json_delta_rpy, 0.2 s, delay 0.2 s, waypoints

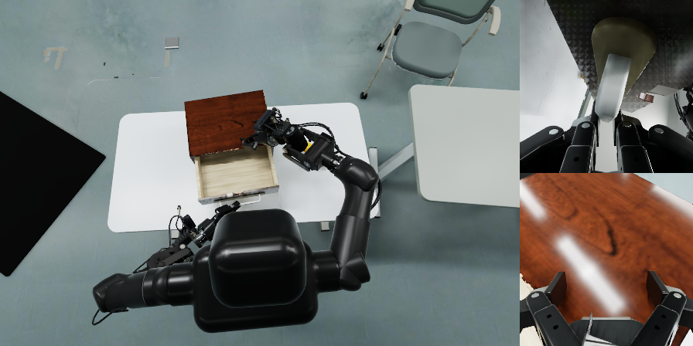R 530 -12 213, 51 57 -64, 75 -67 0, 87. L 253 58 145, 62 -77 -15, 26 2 97, 14. Camera 29 -26 1193, 31 -2 -95, -9 -100 -1

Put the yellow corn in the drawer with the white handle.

{"right": {"position": {"x": -18.0, "y": -88.0, "z": 29.2}, "rotation": {"roll": 0.1, "pitch": -0.2, "yaw": 0.2}}, "left": {"position": {"x": -0.1, "y": -0.3, "z": 0.0}, "rotation": {"roll": 0.0, "pitch": -0.1, "yaw": -0.1}, "grip": 0.00}}
